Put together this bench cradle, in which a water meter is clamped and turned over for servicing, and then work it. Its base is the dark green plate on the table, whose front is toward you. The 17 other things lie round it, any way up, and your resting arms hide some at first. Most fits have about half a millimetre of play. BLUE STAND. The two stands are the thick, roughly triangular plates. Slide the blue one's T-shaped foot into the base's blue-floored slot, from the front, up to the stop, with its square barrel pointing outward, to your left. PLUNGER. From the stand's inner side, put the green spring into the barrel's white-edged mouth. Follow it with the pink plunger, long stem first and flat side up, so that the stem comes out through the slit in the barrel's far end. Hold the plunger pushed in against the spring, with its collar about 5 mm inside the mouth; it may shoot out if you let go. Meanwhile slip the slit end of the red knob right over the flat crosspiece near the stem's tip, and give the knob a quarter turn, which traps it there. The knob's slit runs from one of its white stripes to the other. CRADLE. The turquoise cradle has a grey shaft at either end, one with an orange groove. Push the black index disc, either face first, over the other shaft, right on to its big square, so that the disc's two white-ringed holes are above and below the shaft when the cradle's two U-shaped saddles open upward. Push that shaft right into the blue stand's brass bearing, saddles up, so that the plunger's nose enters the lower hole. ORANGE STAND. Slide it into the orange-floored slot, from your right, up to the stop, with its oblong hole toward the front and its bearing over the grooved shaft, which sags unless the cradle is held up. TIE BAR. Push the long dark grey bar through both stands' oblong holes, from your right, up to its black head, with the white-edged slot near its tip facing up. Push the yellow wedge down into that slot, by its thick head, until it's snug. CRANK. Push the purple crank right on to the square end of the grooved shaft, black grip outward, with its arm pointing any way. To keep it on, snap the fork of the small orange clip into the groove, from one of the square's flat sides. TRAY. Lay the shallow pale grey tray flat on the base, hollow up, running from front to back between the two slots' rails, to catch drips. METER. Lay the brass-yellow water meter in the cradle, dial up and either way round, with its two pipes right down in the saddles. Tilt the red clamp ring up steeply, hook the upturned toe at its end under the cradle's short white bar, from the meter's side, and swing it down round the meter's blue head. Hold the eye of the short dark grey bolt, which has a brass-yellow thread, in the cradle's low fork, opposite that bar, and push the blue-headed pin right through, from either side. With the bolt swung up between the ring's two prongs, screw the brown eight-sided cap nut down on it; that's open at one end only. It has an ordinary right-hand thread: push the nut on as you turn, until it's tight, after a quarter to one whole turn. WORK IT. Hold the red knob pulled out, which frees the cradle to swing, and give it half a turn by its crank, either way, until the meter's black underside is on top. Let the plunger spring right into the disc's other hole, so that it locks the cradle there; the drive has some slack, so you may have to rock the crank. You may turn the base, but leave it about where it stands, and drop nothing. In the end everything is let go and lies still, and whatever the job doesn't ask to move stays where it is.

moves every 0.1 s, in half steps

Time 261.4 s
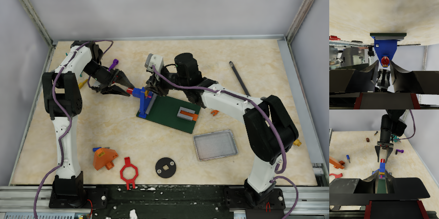C561 R476694383410531530527486595018 L458716390568568471537503593035

R559640486463520459500 L494504507
R548610486467516465500 L487498510
R538576483475512473500 L483492511
R530550482479508480500 L483490511
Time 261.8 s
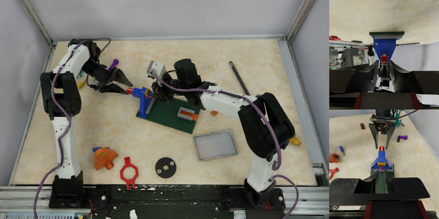C561 R480706383416543533532492594018 L457714391568568473537500593035

R521534483483506485500 L485496506
R515526483487502490500 L487504501
R509518486489500494500 L487510499492500501500
R506510487492498497500 L486512501492500501500
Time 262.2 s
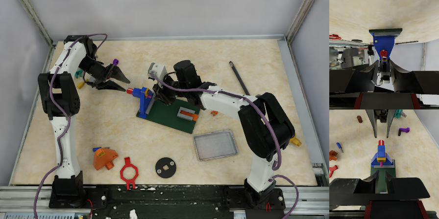C561 R482709382419549532534494594018 L455710392568568474536499593035

R503504490 L489514500492500501500
R500500494 L494516500494502502500
R497494497 L497520497493502503500
R496492500 L499522496492502501500
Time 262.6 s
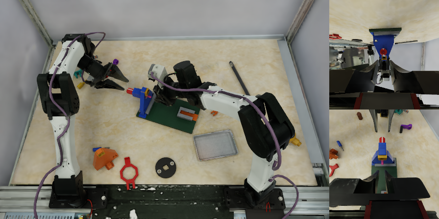C561 R483710381420551531534496594018 L454709393569568475536498593035

R496492500 L499524496492502501500
R496492500 L500524494492502501500
R496492500 L500520494493500503500
R496492500 L500510494
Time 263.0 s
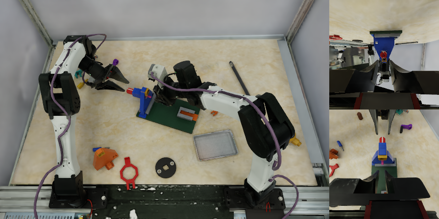C561 R483710381420551531534496594018 L454712393568568473537500593035

R496494501 L500504496
R498494501 L500502496
R499494503 L500502496
R499494503 L500502496
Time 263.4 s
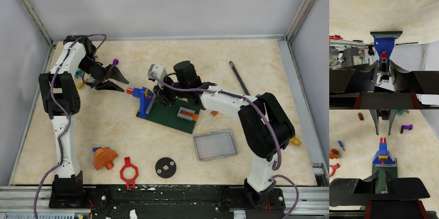C561 R483710381419551530533497594018 L453712392568568472537501593035

R499494503
R499494503
R499494503 L501496502
R499496503 L501496502
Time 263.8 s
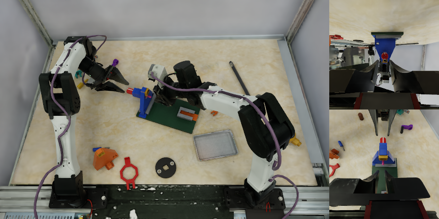C561 R483710381419551530533497594018 L453713392568568472537502593035

R499494503 L501496502
R499494503 L501496502
R499494503 L499496503
R499496503 L499496503
R499496503 L499496503
